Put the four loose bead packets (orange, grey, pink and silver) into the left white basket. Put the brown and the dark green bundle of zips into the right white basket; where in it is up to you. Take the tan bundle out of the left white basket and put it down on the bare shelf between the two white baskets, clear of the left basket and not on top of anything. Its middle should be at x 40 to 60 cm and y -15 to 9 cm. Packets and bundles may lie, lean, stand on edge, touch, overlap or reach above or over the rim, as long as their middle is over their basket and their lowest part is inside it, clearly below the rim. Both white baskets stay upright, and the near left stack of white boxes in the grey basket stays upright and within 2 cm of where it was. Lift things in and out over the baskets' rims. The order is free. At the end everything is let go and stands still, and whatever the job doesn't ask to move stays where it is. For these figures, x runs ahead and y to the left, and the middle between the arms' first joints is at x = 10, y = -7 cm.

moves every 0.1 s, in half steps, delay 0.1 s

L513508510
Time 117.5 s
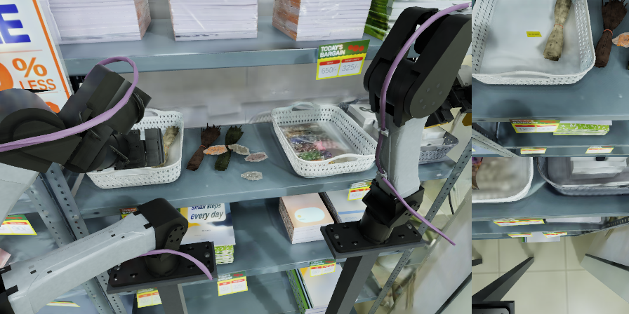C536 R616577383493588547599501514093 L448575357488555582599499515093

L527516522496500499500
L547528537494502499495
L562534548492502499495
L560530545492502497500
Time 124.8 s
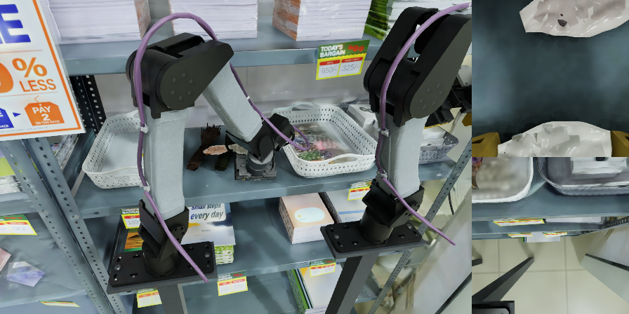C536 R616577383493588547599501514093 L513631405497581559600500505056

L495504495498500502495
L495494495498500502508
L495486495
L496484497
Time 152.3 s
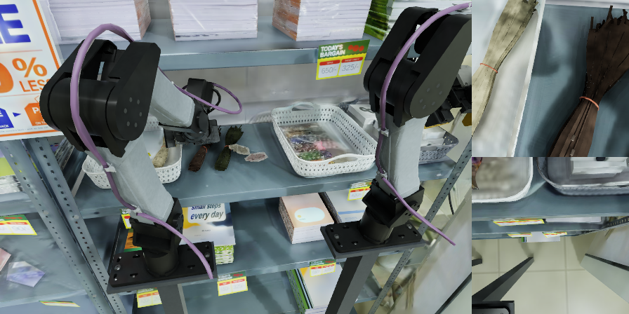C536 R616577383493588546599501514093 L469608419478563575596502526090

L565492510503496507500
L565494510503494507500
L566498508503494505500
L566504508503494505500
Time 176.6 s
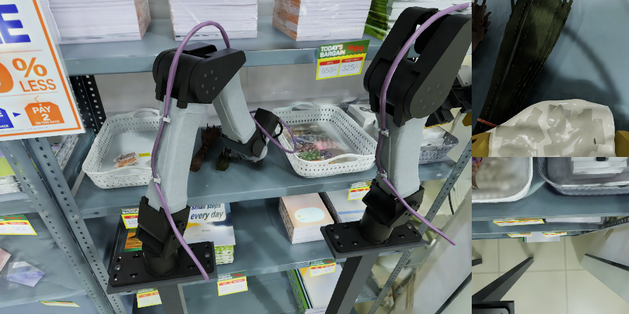C536 R616577383493588547599501514093 L504627431482556581597525504063

L500486500
L500484500
L500484500
L500486500
L500484500
L500484500
L500486500
L502486502
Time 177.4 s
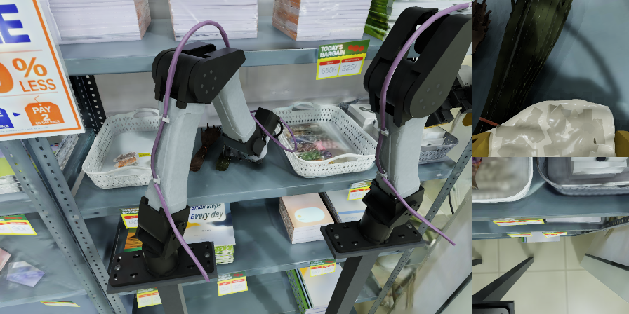C536 R616577383493588547599501514093 L504627431481557580596527504063

L503488505
L503488507
L505488507
L505488507
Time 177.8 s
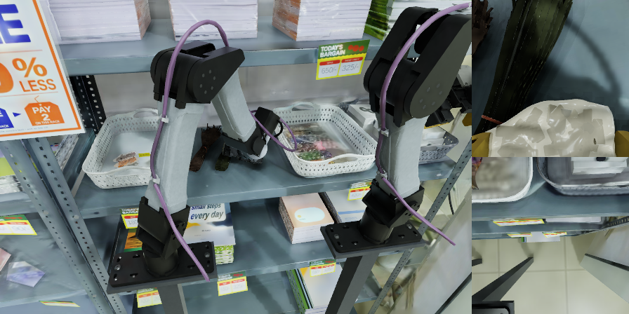C536 R616577383493588547599501514093 L503627430481557580596527504063

L505488507
L503488507
L503490505
L503492505
L503494505
L503494505
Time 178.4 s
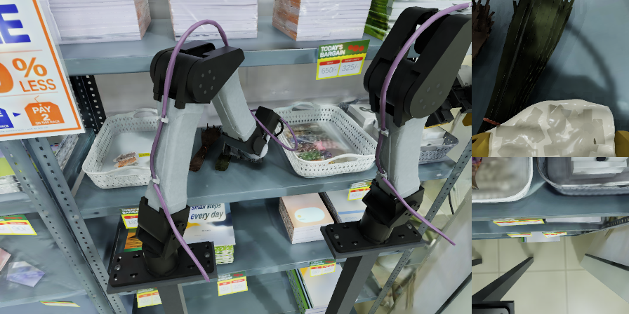C536 R616577383493588547599501514093 L504626431481557580596527504063

L501496504
L502496502
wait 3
L506480503500500498505
L510462501
L495436495503498496500
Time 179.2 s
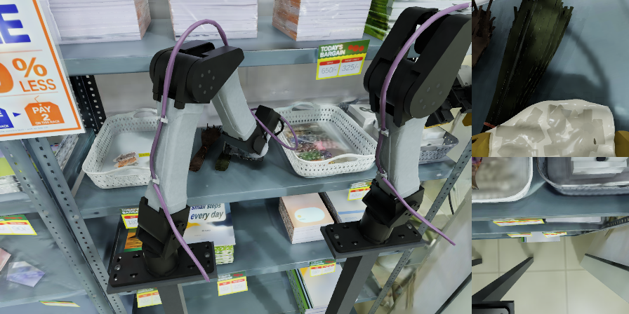C536 R616577383493588547599501514093 L504624431481555581597526505063

L474424484502494498500
L441444475498490500500
L415472471494488501500
L400504467489486504500
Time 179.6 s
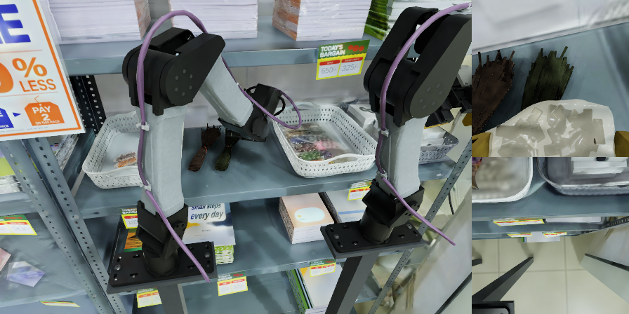C536 R616577383493588547599501514093 L505608433485549586598518507062

L388526465485486506500
L396526466483490504500
L405522470486492500500
L411520472486494498500
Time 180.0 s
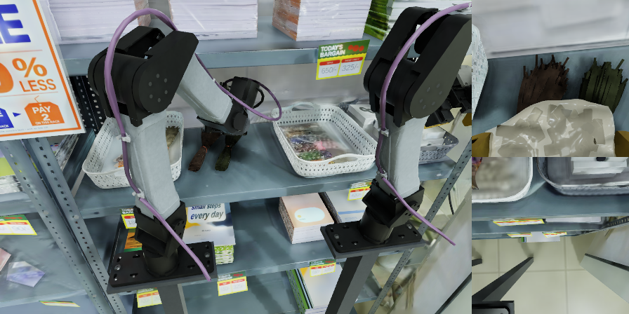C536 R616577383493588547599501514093 L488601430476546585597514520062

L413524473484496498500
L415530473484498498500
L415534471482498497500
L417538471482498497500
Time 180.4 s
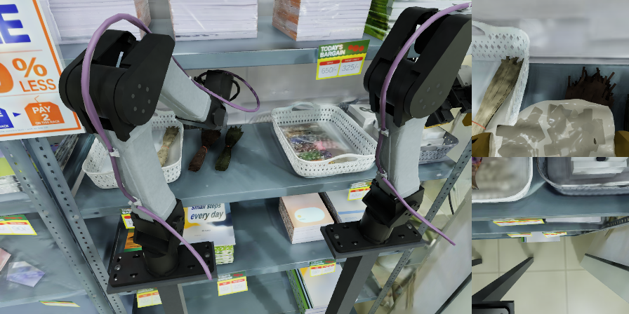C536 R616577383493588547599501514093 L473597429470544585595509529062

L423538472483500495500
L424544470481500495500
L424548470479502495500
L428552471479502495500
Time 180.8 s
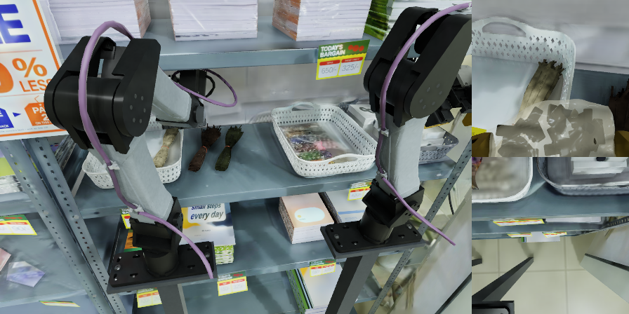C536 R616577383493588547599501514093 L458595427465545583593505536062

L428558471477502492500
L432562469477502490500
L434564470477504490500
L436568470477504490500
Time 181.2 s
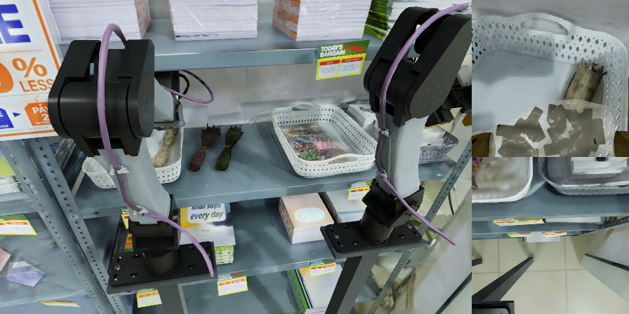C536 R616577383493588547599501514093 L442596425461547579590503543062

L436570470477504489500
L440576471477506489505
L441586473478506487500
L447592476478506487505
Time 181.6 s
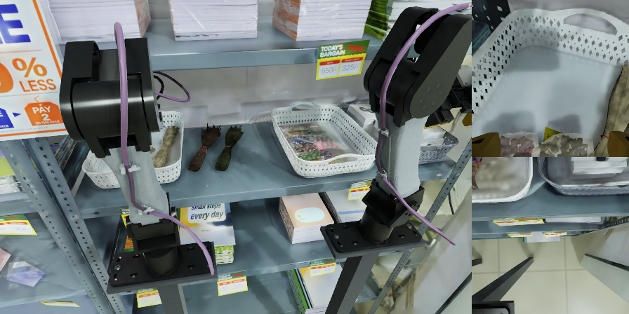C536 R616577383493588547599501514093 L428598421456551574587502549055

L500500500500500500505
L500500500500500500500
L510494503502502500505
L492512497
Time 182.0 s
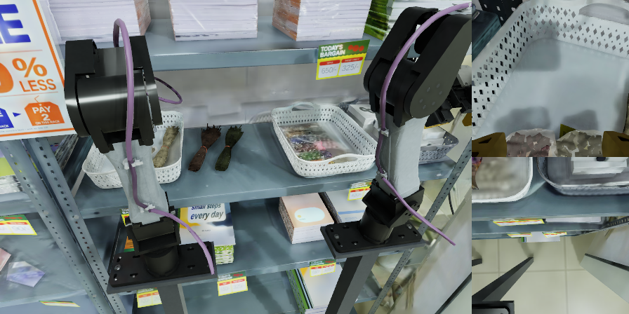C536 R616577383493588547599501514093 L425600420456552573587503550049

L490518497496500497505
L492518497496500497505
L492518497
L494518497496500497505
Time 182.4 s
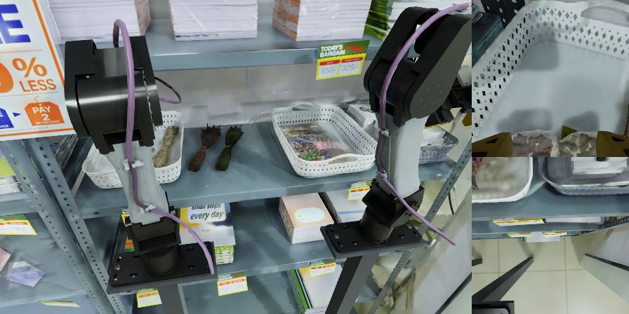C536 R616577383493588547599501514093 L424600420455552573586503551042

L496518497
L500516500496502497505
L504516501496502497505
L506512501
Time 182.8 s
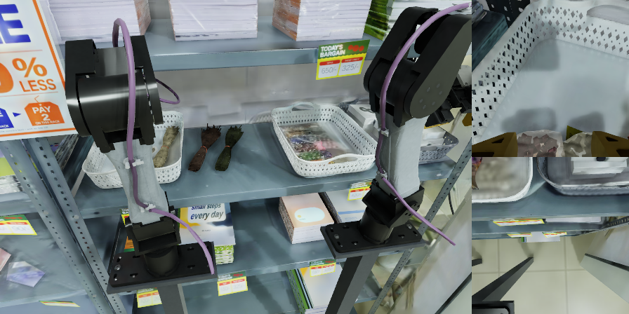C536 R616577383493588547599501514093 L423601420455552572585503552036

L504508501498504498505
L504504501
L504504499498502498505
L502504498498502498505
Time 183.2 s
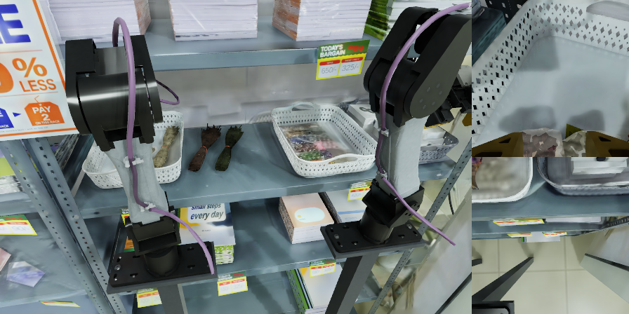C536 R616577383493588547599501514093 L423601420455553572586502551030

L502504498
L502504498498500500505
hold
L500504498498500500505
